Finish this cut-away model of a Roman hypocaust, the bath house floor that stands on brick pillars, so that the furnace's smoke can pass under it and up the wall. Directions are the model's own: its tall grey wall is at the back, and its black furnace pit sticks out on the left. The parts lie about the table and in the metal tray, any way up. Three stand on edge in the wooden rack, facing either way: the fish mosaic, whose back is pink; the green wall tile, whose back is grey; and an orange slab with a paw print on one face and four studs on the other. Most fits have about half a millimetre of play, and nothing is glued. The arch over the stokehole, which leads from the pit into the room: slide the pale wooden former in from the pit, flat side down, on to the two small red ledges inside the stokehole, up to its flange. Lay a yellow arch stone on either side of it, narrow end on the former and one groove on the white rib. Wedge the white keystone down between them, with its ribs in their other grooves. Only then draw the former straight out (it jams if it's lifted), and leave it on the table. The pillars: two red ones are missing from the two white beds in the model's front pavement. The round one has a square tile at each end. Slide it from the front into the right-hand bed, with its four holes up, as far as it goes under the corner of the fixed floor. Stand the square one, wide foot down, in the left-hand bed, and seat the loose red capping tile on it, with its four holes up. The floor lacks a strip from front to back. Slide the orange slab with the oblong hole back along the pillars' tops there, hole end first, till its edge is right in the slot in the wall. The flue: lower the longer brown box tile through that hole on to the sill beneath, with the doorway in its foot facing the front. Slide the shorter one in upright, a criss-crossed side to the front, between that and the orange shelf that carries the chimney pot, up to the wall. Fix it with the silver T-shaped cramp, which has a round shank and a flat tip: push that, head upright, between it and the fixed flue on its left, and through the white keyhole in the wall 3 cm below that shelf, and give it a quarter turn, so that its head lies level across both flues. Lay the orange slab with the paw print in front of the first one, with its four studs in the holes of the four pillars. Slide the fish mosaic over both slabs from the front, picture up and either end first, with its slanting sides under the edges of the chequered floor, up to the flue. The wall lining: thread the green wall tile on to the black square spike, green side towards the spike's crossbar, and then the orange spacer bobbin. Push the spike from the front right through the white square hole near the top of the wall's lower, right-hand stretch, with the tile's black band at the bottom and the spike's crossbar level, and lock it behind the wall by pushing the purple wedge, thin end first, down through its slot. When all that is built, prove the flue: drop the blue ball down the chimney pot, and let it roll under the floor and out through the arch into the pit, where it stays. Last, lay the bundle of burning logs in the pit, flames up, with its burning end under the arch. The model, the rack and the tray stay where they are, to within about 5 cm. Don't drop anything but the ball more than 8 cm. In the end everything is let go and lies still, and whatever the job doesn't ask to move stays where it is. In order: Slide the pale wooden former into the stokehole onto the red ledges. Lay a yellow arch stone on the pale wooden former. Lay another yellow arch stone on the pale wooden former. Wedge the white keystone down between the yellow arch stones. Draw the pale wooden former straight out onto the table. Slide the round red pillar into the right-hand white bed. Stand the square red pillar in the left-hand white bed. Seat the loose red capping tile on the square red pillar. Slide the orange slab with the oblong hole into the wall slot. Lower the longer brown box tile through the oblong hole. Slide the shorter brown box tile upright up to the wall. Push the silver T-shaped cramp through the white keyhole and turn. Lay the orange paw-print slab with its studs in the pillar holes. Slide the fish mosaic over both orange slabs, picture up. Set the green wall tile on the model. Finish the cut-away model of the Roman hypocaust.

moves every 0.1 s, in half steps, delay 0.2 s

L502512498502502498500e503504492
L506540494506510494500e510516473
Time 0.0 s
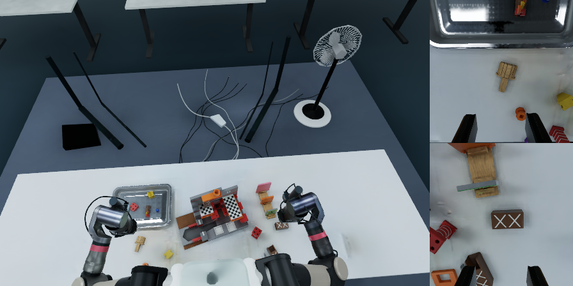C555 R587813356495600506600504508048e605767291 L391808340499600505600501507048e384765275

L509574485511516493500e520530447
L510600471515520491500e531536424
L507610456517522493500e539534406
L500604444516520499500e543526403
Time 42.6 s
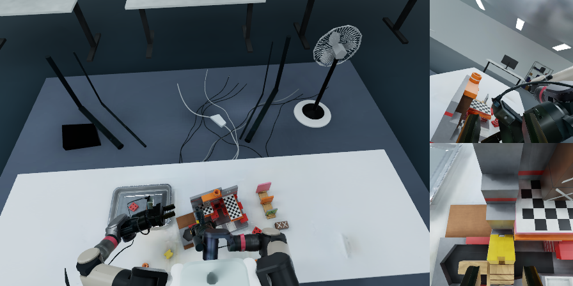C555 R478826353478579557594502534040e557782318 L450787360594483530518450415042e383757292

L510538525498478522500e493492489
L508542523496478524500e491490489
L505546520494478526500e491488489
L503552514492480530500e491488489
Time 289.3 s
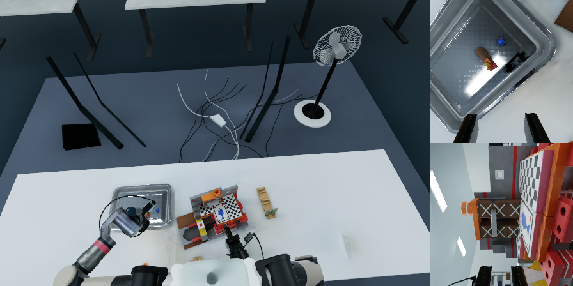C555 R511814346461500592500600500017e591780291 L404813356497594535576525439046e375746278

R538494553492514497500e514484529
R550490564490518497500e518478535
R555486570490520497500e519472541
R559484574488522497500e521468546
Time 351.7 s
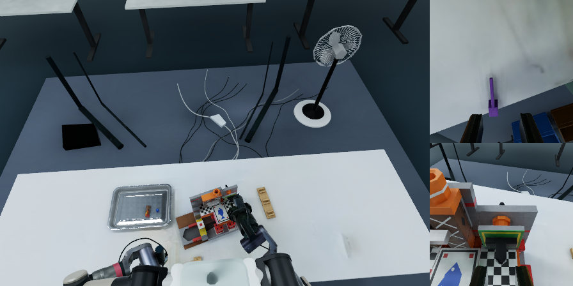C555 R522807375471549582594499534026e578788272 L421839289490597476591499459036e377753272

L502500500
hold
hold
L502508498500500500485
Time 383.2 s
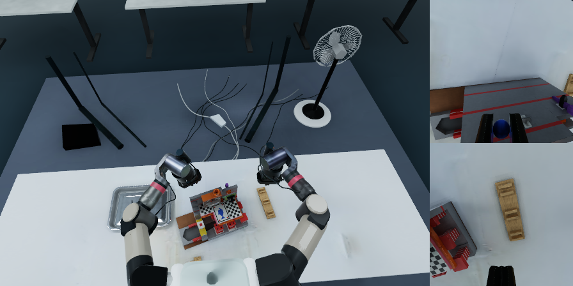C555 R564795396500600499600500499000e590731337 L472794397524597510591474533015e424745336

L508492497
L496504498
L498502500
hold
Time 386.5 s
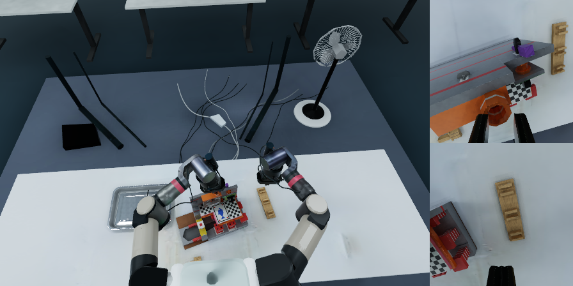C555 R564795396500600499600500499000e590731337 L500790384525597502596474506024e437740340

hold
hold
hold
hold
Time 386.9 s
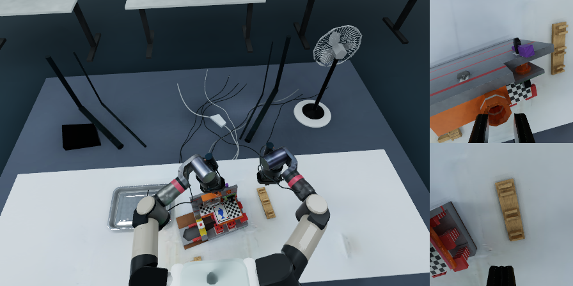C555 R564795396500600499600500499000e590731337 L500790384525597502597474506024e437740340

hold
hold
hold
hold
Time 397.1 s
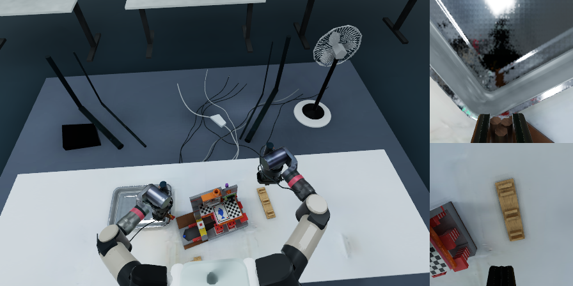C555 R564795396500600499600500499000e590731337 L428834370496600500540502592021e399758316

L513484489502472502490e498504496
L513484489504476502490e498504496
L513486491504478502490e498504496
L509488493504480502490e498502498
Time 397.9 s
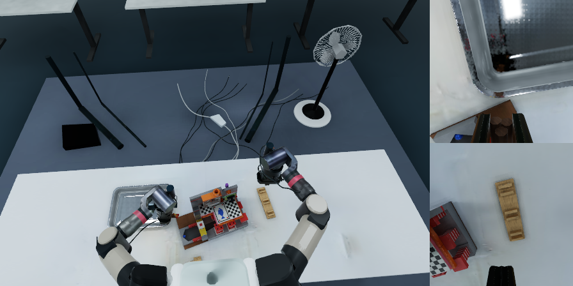C555 R564795396500600499600500499000e590731337 L433829366493600502506498600021e398759314

Le500500500
hold
hold
hold
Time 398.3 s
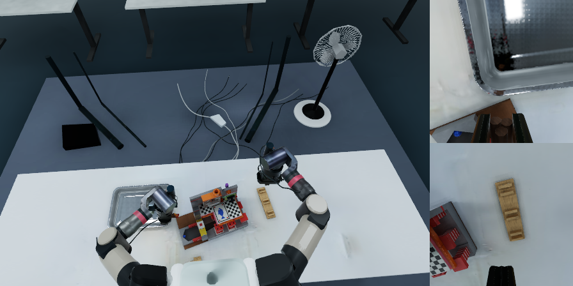C555 R564795396500600499600500499000e590731337 L433829366492600503504498600021e398760313

hold
L508506495500496500490e502506498
L525520480500490498490e509520493
L549538459498484494490e515538483
L566548442497478492490e522550473
L577546433499472490490e526556466
L579542431499470488490e527556462
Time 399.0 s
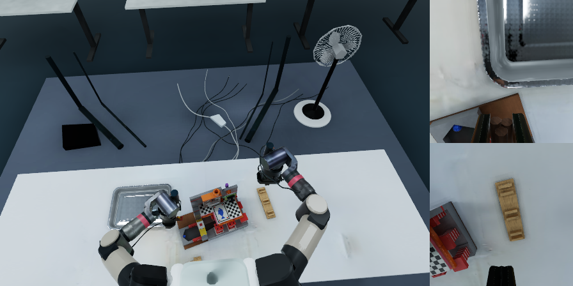C555 R564795396500600499600500499000e590731337 L441835359495600502492498600021e401766311

L573534437497472488490e527550462
L560522450499476490490e522540467
L538512469498484494490e514524479
L515504485498494498490e507510490
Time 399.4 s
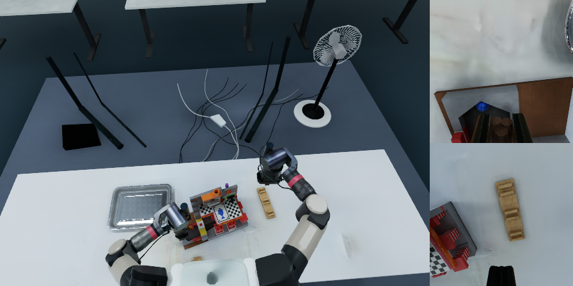C555 R564795396500600499600500499000e590731337 L456841347503600501471500596021e405775305

L502500496
hold
hold
hold
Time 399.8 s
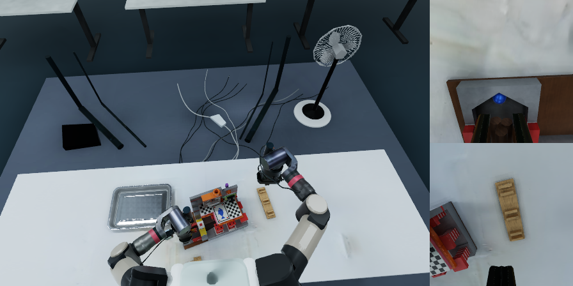C555 R564795396500600499600500499000e590731337 L458842346504600500469501595021e407777303

L504508500
L506514500502498498490
L506518500
L504518498
L504510498
L504510498
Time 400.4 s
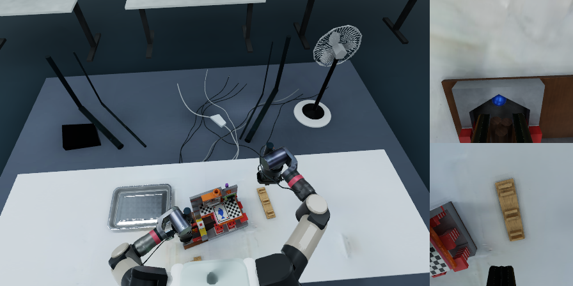C555 R564795396500600499600500499000e590731337 L459845346504600502468500595021e408778302

L504514500500498500490e501496508
L504512500e501496508
L504506502
L506506502
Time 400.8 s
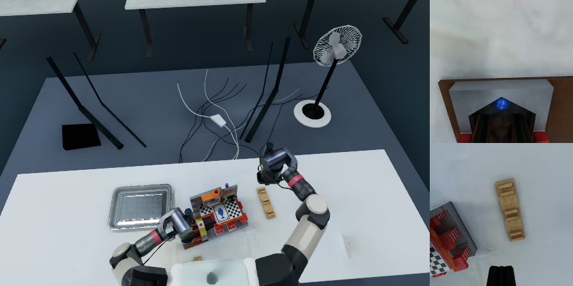C555 R564795396500600499600500499000e590731337 L460847346505600501467500594021e408778303

L506504502
L506504504
L508504505
L508504503
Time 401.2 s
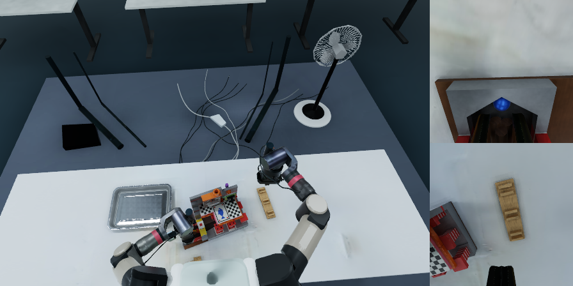C555 R564795396500600499600500499000e590731337 L461847346504600501467500594021e409778303

L508502503
L506502502
L506500502
L506500502
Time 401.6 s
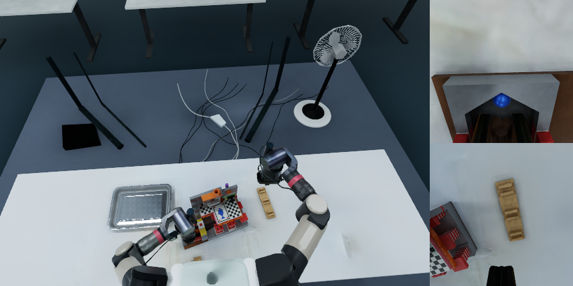C555 R564795396500600499600500499000e590731337 L462848347505600501467500594021e410779304

L506500502
L502502502
L502502502
L504502502
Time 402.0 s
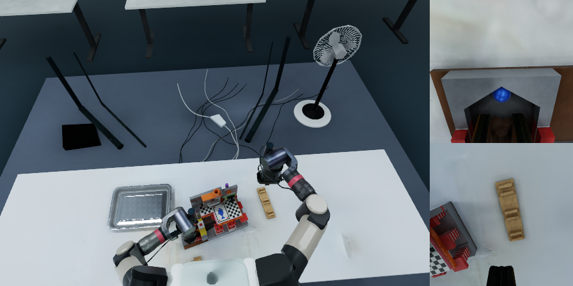C555 R564795396500600499600500499000e590731337 L463848347505600501467500594021e411779304

L504500502
L504500502
L504502502
L504502502
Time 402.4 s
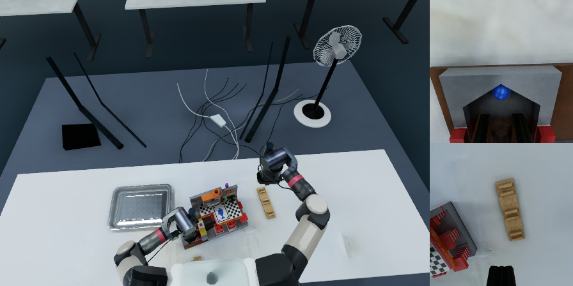C555 R564795396500600499600500499000e590731337 L464848347505600502467500594021e412779305

hold
L502502500
L500504500
hold
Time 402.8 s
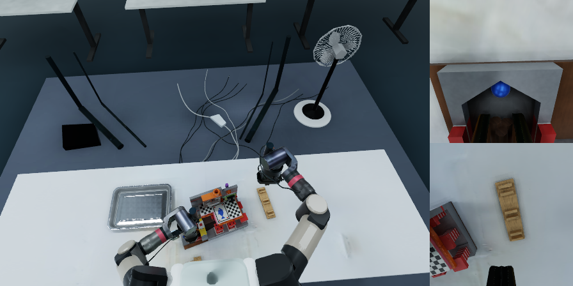C555 R564795396500600499600500499000e590731337 L465848347505600501467500594021e412779305

hold
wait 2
L500500500500500500514
L500500500500500500507
L500500500500500500505
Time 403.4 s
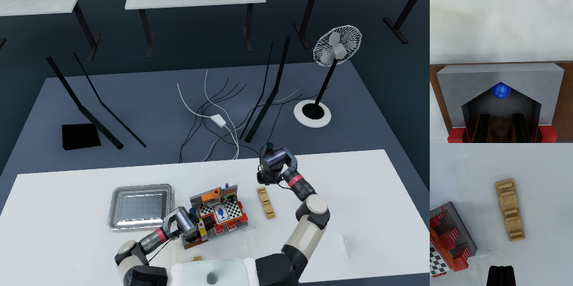C555 R564795396500600499600500499000e590731337 L464848347504600501467500594022e412779305

hold
hold
hold
R500500500500500500540 L500488500
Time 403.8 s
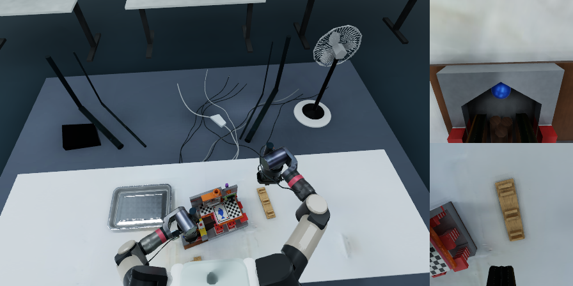C555 R564795396500600499600500499000e590731337 L464848347504600501467500594028e412779305

R500500500500500500540 L500476500
R500500500500500500538 L498474502
R500500500500500500518 L498474502
R500500500500500500506 L498472500
L498470500
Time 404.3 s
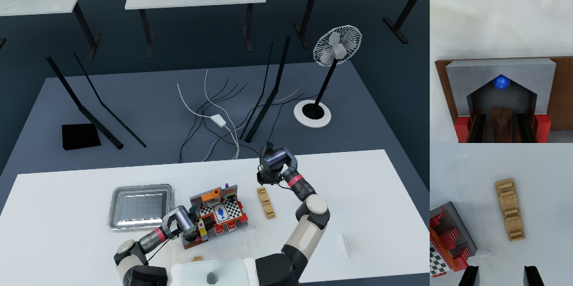C555 R564795396500600499600500499047e590731337 L464844347504600501467500594028e411778306

L498470502e485480515
L494470502500500500520e483478517
L490470499500500500520
L490472495500500500512
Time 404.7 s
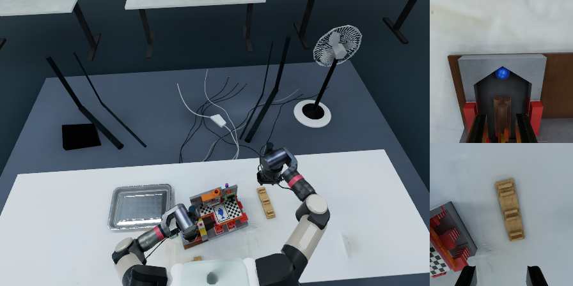C555 R564795396500600499600500499047e590731337 L464838347505600501467500594036e409776307

Re500488502 L492470499
Re500488502 L490472499e479474515
L490472499e479468519
L490476499
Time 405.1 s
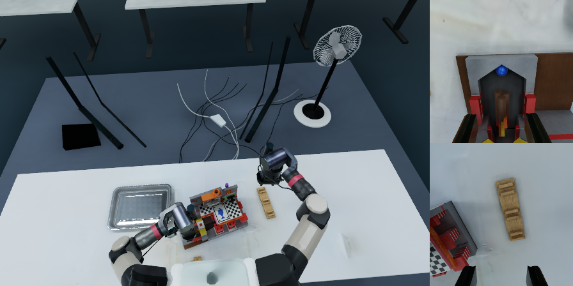C555 R564795396500600499600500499047e590731337 L463833346505600501467501594047e407773309

L496484500
L492488497
L490486497e481476509
L488486495e479472511
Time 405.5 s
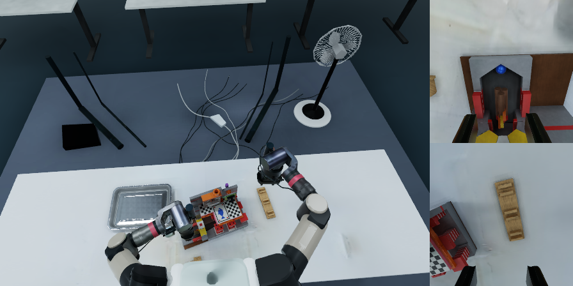C555 R564795396500600499600500499047e590730337 L461829346505600501467500594047e403769311

L488486497
L490488495
L490488497
L490490497e487480507
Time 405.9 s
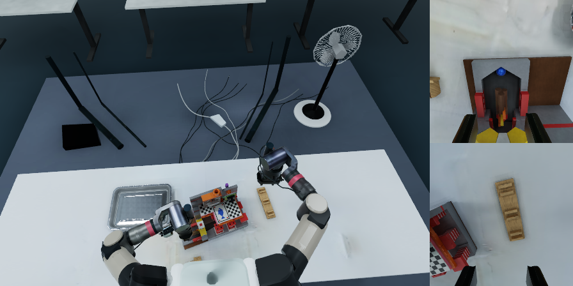C555 R564795396500600499600500499047e590730337 L459827345505600501467500594047e400765312

L492492497e487476509
L494492500
L494492498
L494492496
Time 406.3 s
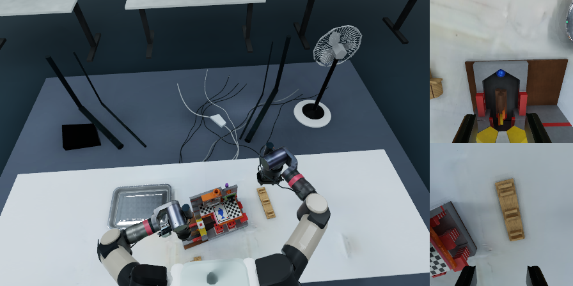C555 R564795396500600499600500499047e590730337 L458825345505600501467500594047e399762312

L494494498
L494494498
L496496498e491482507
L496496498e491480507
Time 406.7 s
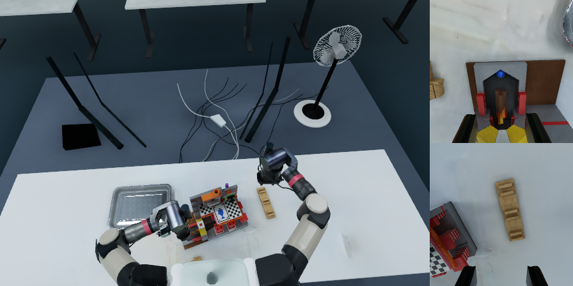C555 R564795396500600499600500499047e590730337 L457824345505600501467500594047e397761313

Re498490502 L494494500
Re498488502 L496494498
L496494498
L496494500
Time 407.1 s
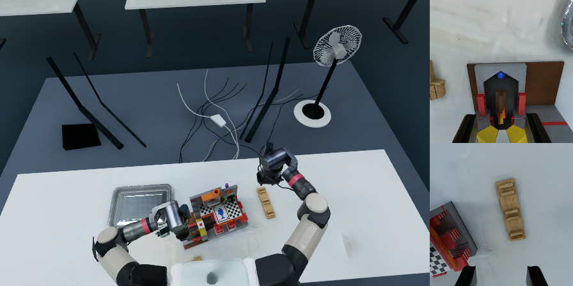C555 R564795396500600499600500499047e590729337 L456824344505600501467500594047e396758313

L496494500
L496494498
L496494498
L496496498
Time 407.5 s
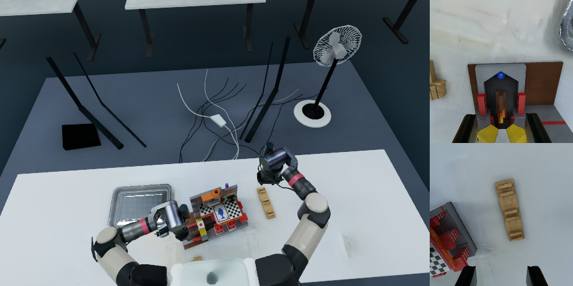C555 R564795396500600499600500499047e590729337 L456823344505600501467500594047e396758313

L496498498e496486506
Le496486506
hold
hold
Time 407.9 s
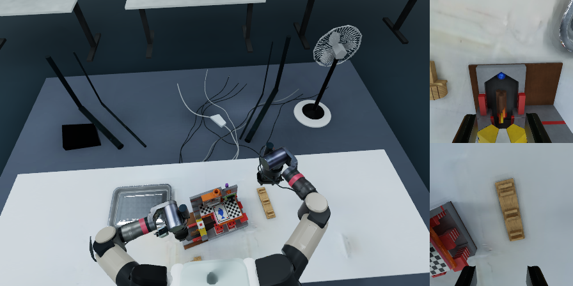C555 R564795396500600499600500499047e590728337 L455822344505600501467500594047e395757313

hold
hold
hold
hold
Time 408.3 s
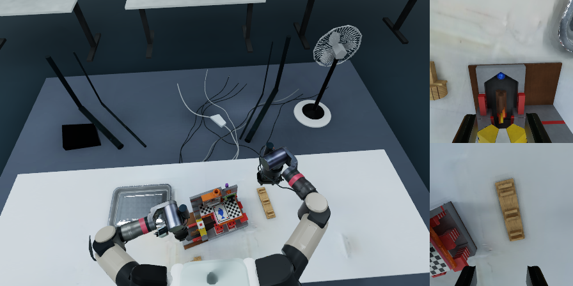C555 R564795396500600499600500499047e590728337 L455822344505600501467500594047e395756314

hold
hold
hold
hold
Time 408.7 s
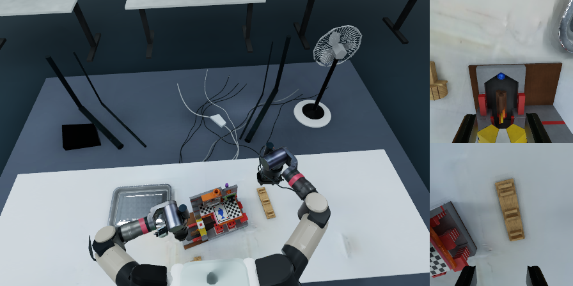C555 R564795396500600499600500499047e590728337 L455822344505600501467500594047e395756314

hold
hold
hold
hold
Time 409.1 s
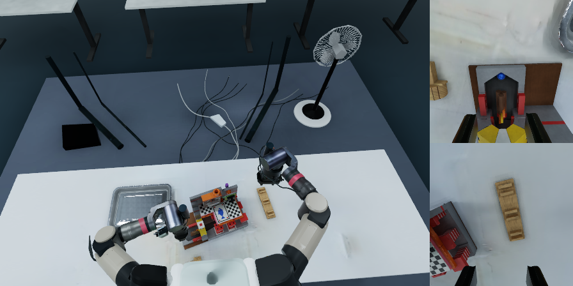C555 R564795396500600499600500499047e590728337 L455822344505600501467500594047e395756314

done
